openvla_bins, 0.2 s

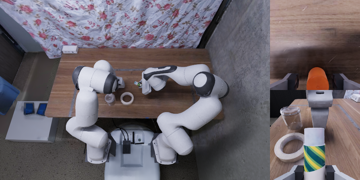R 43 -42 1314, -70 31 64, 1 -89 45, 26. L -187 -15 1401, 1 46 89, 100 0 -1, 46. Camera 1257, -1 -46 -89

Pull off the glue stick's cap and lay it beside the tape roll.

128 128 128 128 128 128 50 128 126 125 128 128 128 149
